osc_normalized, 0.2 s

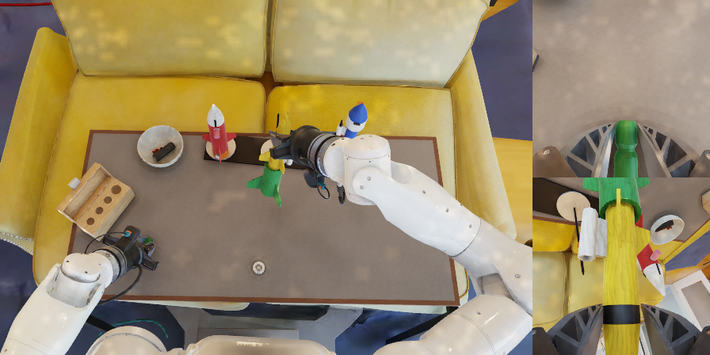R 508 -22 534, 58 48 -65, -43 86 25, 30. L 339 303 228, 56 -26 -79, -44 -90 -2, 18. Camera -14 3 1459, 41 0 -91, 5 -100 2

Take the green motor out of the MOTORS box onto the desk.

[0.000, 0.000, 0.000, 0.000, 0.000, 0.000, 1.00, -0.001, -0.001, 0.004, 0.000, 0.000, 0.000, 0.63]
